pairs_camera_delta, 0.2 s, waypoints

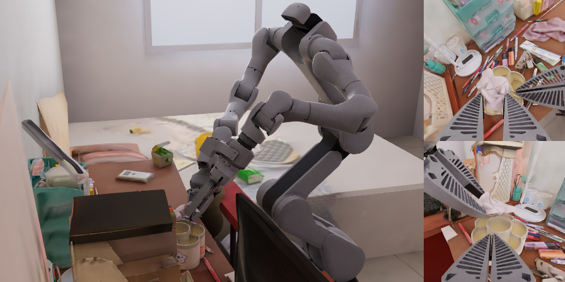R -60 231 1502, -29 70 -65, -95 -11 31, 2. L -54 197 1428, -60 79 15, 26 1 97, 42. Camera 835, 0 -94 -34

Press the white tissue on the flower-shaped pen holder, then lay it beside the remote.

R: position x=+0 y=+4 z=+2 grip=+1 | L: rotation rx=+0.1 ry=+0.0 rz=+0.0 grip=-3
